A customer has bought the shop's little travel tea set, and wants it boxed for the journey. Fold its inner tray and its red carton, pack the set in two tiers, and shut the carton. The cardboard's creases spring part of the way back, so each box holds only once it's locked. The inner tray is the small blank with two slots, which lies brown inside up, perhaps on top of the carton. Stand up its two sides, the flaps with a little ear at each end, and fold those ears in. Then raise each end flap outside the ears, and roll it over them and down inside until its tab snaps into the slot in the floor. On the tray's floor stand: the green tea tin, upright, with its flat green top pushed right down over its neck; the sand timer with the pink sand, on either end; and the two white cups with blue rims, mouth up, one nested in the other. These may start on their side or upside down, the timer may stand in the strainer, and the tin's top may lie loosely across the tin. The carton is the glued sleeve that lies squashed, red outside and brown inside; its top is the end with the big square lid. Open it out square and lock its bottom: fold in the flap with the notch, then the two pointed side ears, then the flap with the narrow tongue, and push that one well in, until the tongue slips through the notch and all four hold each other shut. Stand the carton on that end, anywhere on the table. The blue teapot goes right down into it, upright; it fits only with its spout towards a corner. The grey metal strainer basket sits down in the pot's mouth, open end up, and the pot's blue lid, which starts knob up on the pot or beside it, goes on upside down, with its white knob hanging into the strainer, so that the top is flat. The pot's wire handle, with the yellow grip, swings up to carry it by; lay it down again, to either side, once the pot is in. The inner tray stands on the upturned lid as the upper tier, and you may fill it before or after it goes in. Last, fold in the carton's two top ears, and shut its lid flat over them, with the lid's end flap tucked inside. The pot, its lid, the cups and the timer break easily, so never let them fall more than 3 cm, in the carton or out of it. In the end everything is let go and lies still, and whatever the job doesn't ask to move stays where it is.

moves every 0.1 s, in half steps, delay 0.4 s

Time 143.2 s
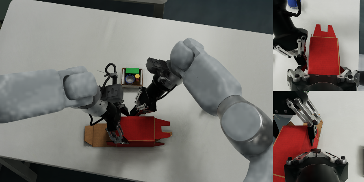C567 R491796353443571459476534591000e560695311 L493787345541591490500489401090e404658314

L498502498500500500490
L498502498500500500493
L498502498500500500493
L498502498500500500493
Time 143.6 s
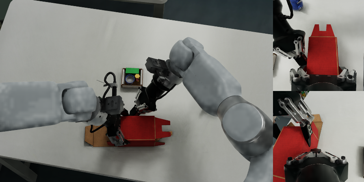C567 R490796353444572459476533591000e560695311 L493787344541591500500500400080e402657313

hold
hold
R506482523502516502508 L500502500500500500508
R513466549502530504500 L500500500
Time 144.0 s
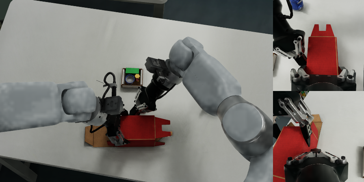C567 R490795354444572459476533591000e561695311 L493787344542591500501500400079e402657313

R538456538507522509500 L500504500
R552460517512508515500 L500508500
R561464504512504517500 L500510500
R539476504509504509500 L500510498
R537474504509504509500 L500510498
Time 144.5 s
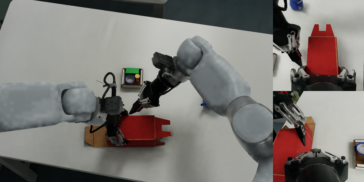C567 R493792359438571467487531594000e566693309 L493787344542591500500500400079e402657313

R544466502512502515500 L500512498
R567464508512506517500 L498514498
R543476506507504509500 L500512496
R526478477509504509514 L500512496
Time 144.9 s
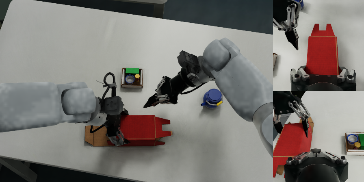C567 R503786361431568475488523597000e578690303 L493788344542591501501501400079e402657313

R524472453513506515505 L500514496
R535472446513508515500e587490419 L499514494
R519480448509506511500e567496429 L499510494
R500480456507504509500 L499508494
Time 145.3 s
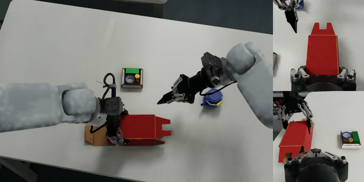C567 R513780362424563482490515598001e588689296 L493790345542591501501501400079e402658313

R500486460507504507505 L499506494
R501488470507504505505 L499506494
R501492474504502504505 L499506494
R500494478502500504505 L499506494
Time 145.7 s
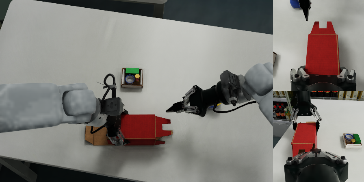C567 R520776354419558492495506600001e601687284 L493791345542591501501501400079e402659314

R500494482502502504505 L497504494
R502496484502502502505 L497504494
R502496482502500502505 L500504496
R500494484504502504500 L500502496
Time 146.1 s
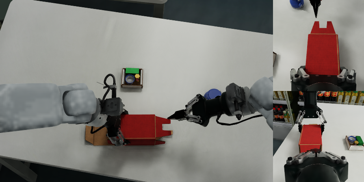C567 R520774348417555496497502600001e607686276 L493791345542591501501501400079e402659314

R501496488 L500502496
R499498492
R496498498
hold
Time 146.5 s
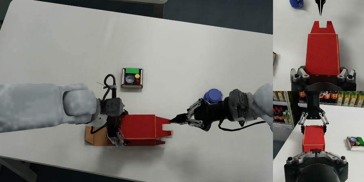C567 R521774345416554499499500600002e609686273 L493791345542591501501501400079e402659314

hold
hold
hold
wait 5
R476512498498500502500 L500500502500500500490
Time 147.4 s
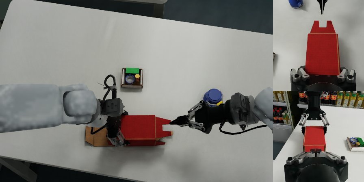C567 R521773344415553500500500600002e610685271 L493792344542591501501500400079e403659314

R451524497499500506500
R457534492499500506500
R479534494
R492532499
R494532501
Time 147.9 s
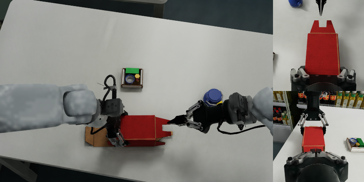C567 R518774345415552500500500600002e610686272 L493792344542591501501500400079e403659314

R492528499
R488524499e496520504
R486514497e496516502
R484504500
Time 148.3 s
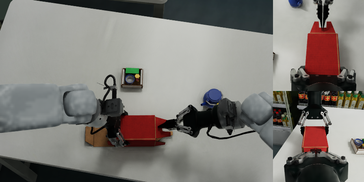C567 R513780344413550500500500600002e608690275 L493792344541591500500500400079e403659314

R484500502
R484500500
R518502498499500510535
R552504499500500520535
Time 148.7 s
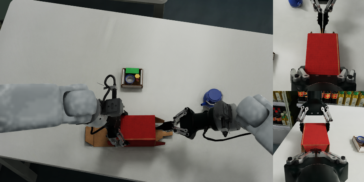C567 R511784344414551500500500600002e607692277 L493792344541591500500500400079e403659314

R553512505499502512526
R551518507499504510537
R547510503502502518530e501548488
R538528502500502516534e495558490
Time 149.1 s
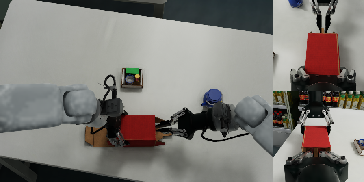C567 R511783343411546499498500600019e606694277 L493792344541591500500500400079e403659314

R517532506499504514518
R499530506499502514522
R500532502499500514515
R490524503499502508510e487546495
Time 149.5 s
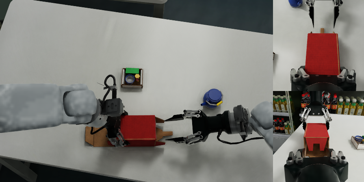C567 R520786343407536499499500600063e606701275 L493792344541591500500500400079e403659314

R478514504e497532488
R466498505
R464500502
R478500498500498500483
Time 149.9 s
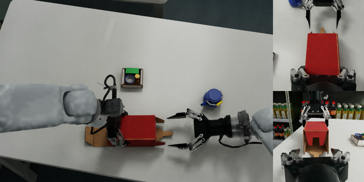C567 R520791343404526499499500600087e603710276 L493792344541591500500500400079e403659314

R496498496500498500483e503514488
R506498499500500498471e506516483
R506498501500502500480
R498498500500502500471
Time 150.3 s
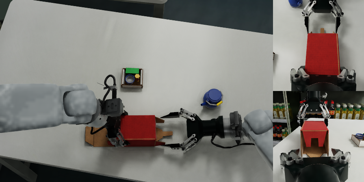C567 R514792344403526500500500600087e603714276 L493792344541591500500500400079e403659314

R492498501500500500479
R484498500500500500480
R478500500500500502489e497516494
R476498498500500502494e497520492
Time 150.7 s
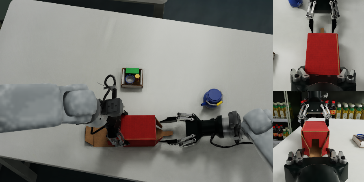C567 R514792344404526500500500600057e603716274 L493792344541591500500500400079e403659314

R478498498
R510498499500498498500
R540498498499498494500
R567500504499508488481
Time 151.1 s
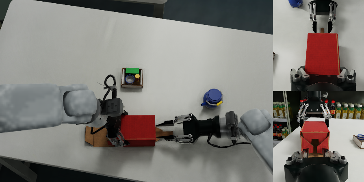C567 R512792344404527501500500600035e603717273 L493792344541591500500500400079e403659314

R575502505499516486481e537482448
R550502499499512490486e528494455
R534500499499510494481
R532502499499512494484
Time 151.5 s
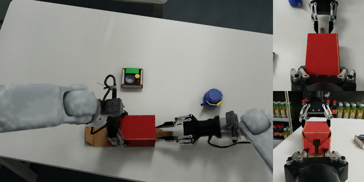C567 R514792343404529500500500600032e604717272 L493792344541591500500500400079e403659314

R538506498499512492491
R530506495499508492500
R516504496
R508508499500504498500
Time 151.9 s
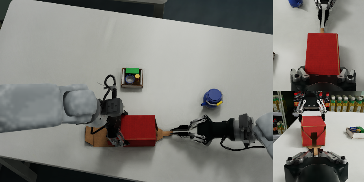C567 R525792344407536508509500600005e609714264 L493792344541591500500500400079e403659314

R504514500
R504518496
R506520497498504498500
R506520499
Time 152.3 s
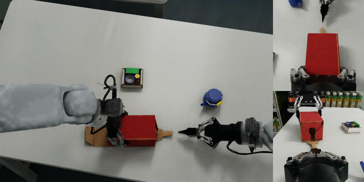C567 R529793344409540513514500599000e612712260 L493792344541591500500500400079e403659314

R506518497
R504512498
R504506500
R504504498
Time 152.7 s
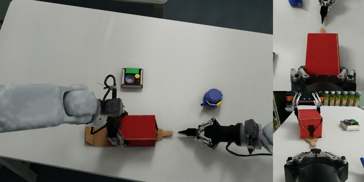C567 R530796344410540515516500599000e612712260 L493792344541591500500500400079e403659314

R504504498
R504504500
R504504500
hold
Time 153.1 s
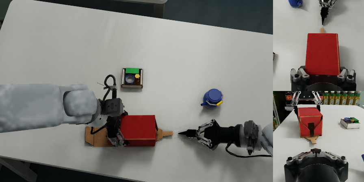C567 R530798344410540515517500599000e611713260 L493792344541591500500500400079e403659314

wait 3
R484500500
R466500499
R454498498500500502500
R452496499
R464480498500500504500
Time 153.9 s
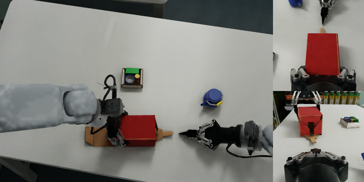C567 R530798344410541516517500599000e611713260 L493792344541591500500500400079e403659314

R470460497501500506500
R470458501503500510500
R464462505505500514500
R458478502504500516500
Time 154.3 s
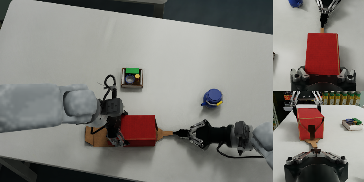C567 R523798344410540516517500598000e611713261 L493792344541591500500500400079e403659314

R454484500502500516500
R456492500501500514500e486532503
R462498502503500512500e486534501
R464504502503500506500
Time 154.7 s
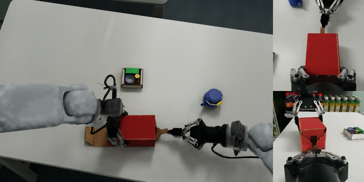C567 R517792344407533517518500598000e611714261 L493792344541591500500500400079e403659314

R462508502
R474502501
R488498497
R520496498
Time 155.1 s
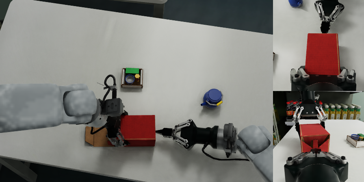C567 R509791344405525517518500598000e608719262 L493792344541591500500500400079e403659314

R540494498
R536496502500502498500
R533494505497508492500
R530490503497512490500
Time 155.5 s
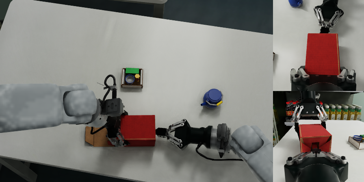C567 R506791344405525517517499599000e608720263 L493792344541591500500500400079e403659314

R524488502499510492500e519486470
R516490498497512490500e519484466
R512488501497516490500
R514486497497514490500
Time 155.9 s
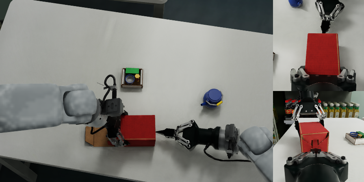C567 R513791344406528519520501598000e610717260 L493792344541591500500500400079e403659314

R504490496499506494500
R504490500499506494500
R510492501497512492500
R514488499497512492500
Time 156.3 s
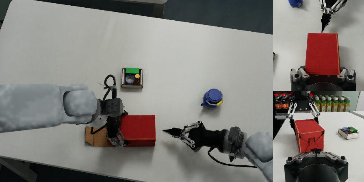C567 R518790344412537529531501595000e614713253 L493792344541591500500500400079e403659314

R512488497499512492500
R506492501499508494500
R498494498
R496494500
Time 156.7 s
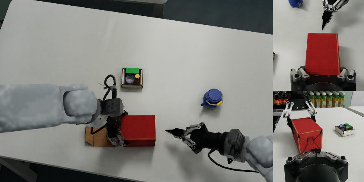C567 R520790344415541533537501593000e616710249 L493792344541591500500500400079e403659314

R498496502
R498496502
R500496502
hold
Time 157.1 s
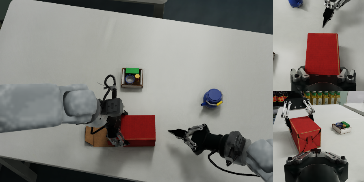C567 R521789344418544537541500591000e617707247 L493792344541591500500500400079e403659314

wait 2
R507472489495506494500
R514446477491512487500
R508438477495510486500
R499436474495510488500
R505436469491514487500
R506438475493512489500
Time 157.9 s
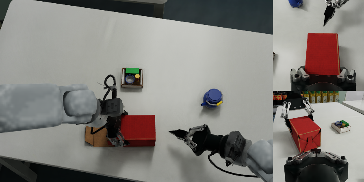C567 R523786342421548538544502590000e618705244 L493792344541591500500500400079e403659314

R504436476495510488500 L500488500506504499490
R509436471492512485500 L502478502510506499490
R506438475493510487500 L502474502510506499490
R502438476493510489500 L505476508518508496490
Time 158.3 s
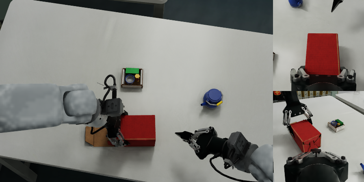C567 R526775338431559542553502585000e621695234 L493792344541591500500500400079e403659314

R510436475492514485500 L507480509525512493490
R508440477495510486500 L504484502522512494490
R497464488499504494500 L506484503525514493490
R498488498 L507480509531516493490
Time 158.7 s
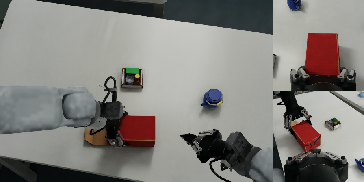C567 R528764332441568543561502579000e622690227 L493789344542591505497507400079e402657313

L508482503531520493490e475506492
L508484503531522493490e475510492
L510488503529524493490
L508492503529524493490
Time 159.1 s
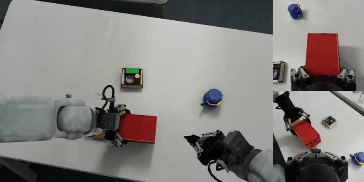C567 R529755329449573545566500575000e622687224 L494787346547587517488525404079e399656311

L507492507529524493490
L506494503528524495490
L507490505526526495490
L507488507526528497490e494504499
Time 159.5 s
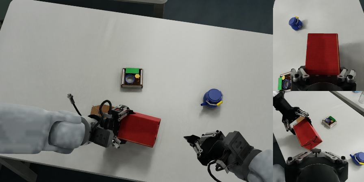C567 R529755329449573545566500575000e622687223 L495784347554579528475547415079e396657310

L507486511528528499490
L509484513528528497490
L509486511526528501490
L507486511525528506490
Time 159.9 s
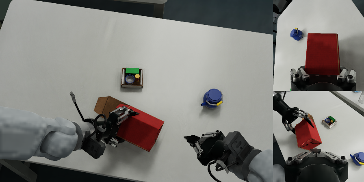C567 R529755329449573545566500575000e622687223 L497783348563571532462563432079e395658311

L511480511527528507490
L510478515527528507490
L509478513527526509490e514480497
L510478515529524513490e516478496
